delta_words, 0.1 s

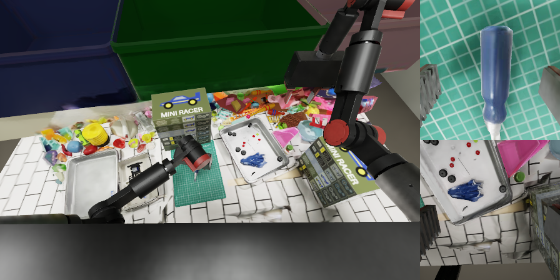R 298 443 441, 0 100 0, 100 0 1, 70. L -57 763 340, 4 98 17, 98 0 -22, 62. Base. Head 0 58. Camera 792, 0 85 53, 100 0 0

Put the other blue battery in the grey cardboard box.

R right 0 L left 19 up 34 near 5 cw 5 close 1 B500500500 E500499
